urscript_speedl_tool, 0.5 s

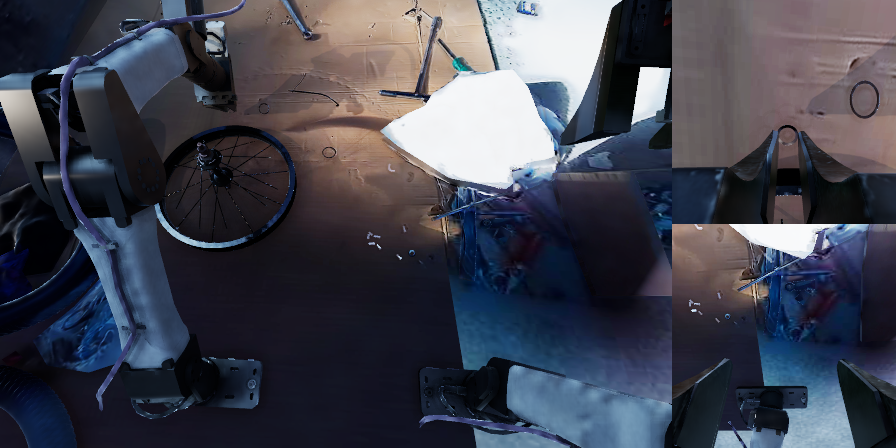R 285 247 204, 2 87 49, 100 2 -6, 87. L -254 518 517, -2 83 55, 100 0 4, 16. Camera 559, -1 92 39, 100 1 0

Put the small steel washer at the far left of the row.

speedl(in_tool([0.000, 0.000, 0.000, 0.00, 0.00, 0.00]), a=5) # right
rq_move(0) # right
speedl(in_tool([0.016, -0.027, -0.009, 0.02, 0.03, -0.03]), a=5) # left
rq_move(255) # left
